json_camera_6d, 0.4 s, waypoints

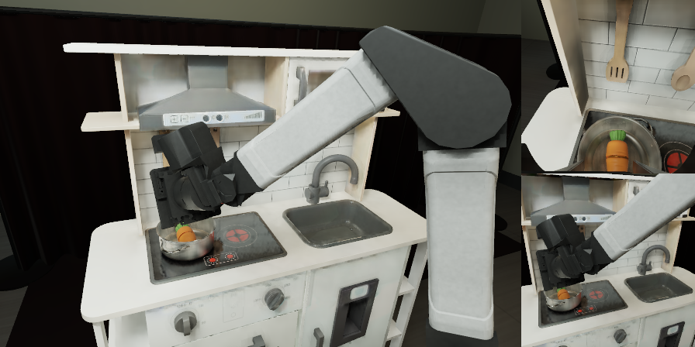R -149 83 617, -46 9 88, 87 -19 47, 54. Camera 424, 4 -92 -39
{"arm": {"position": [-0.149, 0.083, 0.617], "rotation": [-0.205, -0.979, -0.011, 0.865, -0.186, 0.466], "gripper": 0.054}}

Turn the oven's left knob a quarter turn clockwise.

{"arm": {"position": [-0.123, 0.197, 0.533], "rotation": [-0.138, -0.990, 0.027, 0.937, -0.122, 0.328], "gripper": 0.053}}
